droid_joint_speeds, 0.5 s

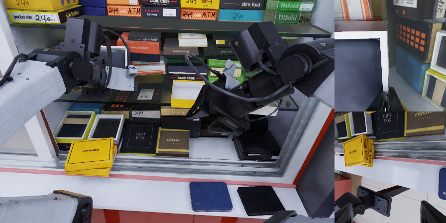R joints 36 55 71 -65 -18 40, 165 -46 260, 32 61 -73, 16 -79 -59, 64. L joints -8 53 60 -38 -12 84, 302 225 279, 86 10 -50, -50 -4 -87, 4. Camera -228 -1 538, 83 7 -55, 10 -99 2

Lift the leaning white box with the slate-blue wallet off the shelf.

[0.00, 0.00, 0.00, 0.00, 0.00, 0.00, 0.35, -0.36, 0.00, 0.38, -0.92, 0.12, -0.05, 0.98]
